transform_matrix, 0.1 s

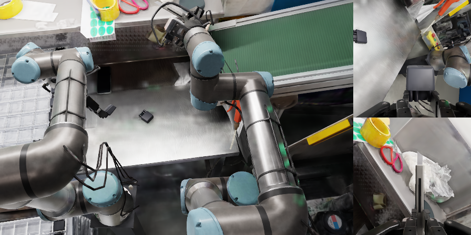R 462 -32 508, 91 18 -37, 41 -52 75, 12. L 257 259 257, -35 -68 -64, -52 -43 74, 36. Camera -324 -17 1190, 52 1 -85, 1 -100 0
right matrix: 0.051 0.406 0.912 0.462 0.836 -0.518 0.184 -0.032 0.547 0.753 -0.366 0.508; gripper: 0.012
left matrix: 0.777 -0.524 -0.349 0.257 -0.594 -0.428 -0.681 0.259 0.208 0.736 -0.644 0.257; gripper: 0.036

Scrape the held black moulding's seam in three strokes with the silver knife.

right matrix: 0.050 0.409 0.911 0.462 0.836 -0.517 0.186 -0.032 0.547 0.752 -0.368 0.508; gripper: 0.000
left matrix: 0.822 -0.488 -0.293 0.266 -0.554 -0.565 -0.611 0.301 0.133 0.665 -0.735 0.243; gripper: 0.000
